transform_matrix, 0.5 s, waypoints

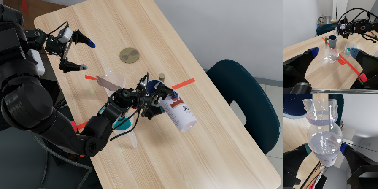R 432 -125 144, 88 -15 -46, 47 4 88, 72. L 222 123 234, 79 -57 -24, -59 -81 -1, 94. Camera 96 -607 1145, 22 47 -85, 91 -41 0
right matrix: 0.116 0.466 0.877 0.432 0.988 0.035 -0.150 -0.125 -0.101 0.884 -0.456 0.144; gripper: 0.072
left matrix: 0.187 -0.590 0.785 0.222 -0.145 -0.807 -0.572 0.123 0.972 -0.007 -0.236 0.234; gripper: 0.094

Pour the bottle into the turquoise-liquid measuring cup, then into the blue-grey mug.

right matrix: 0.114 0.430 0.896 0.432 0.940 0.246 -0.238 -0.108 -0.322 0.869 -0.376 0.163; gripper: 0.030
